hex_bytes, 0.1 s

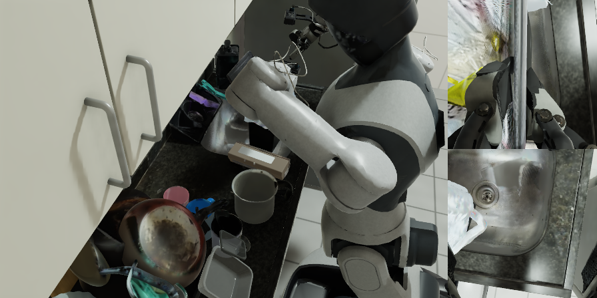R 239 794 1381, -66 74 11, 16 0 99, 121. L 199 878 1159, 20 78 59, 89 10 -44, 6. Camera 1034, -1 68 73, 100 1 0

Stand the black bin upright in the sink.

8008008008008008000007257E79037F98007F9FFF
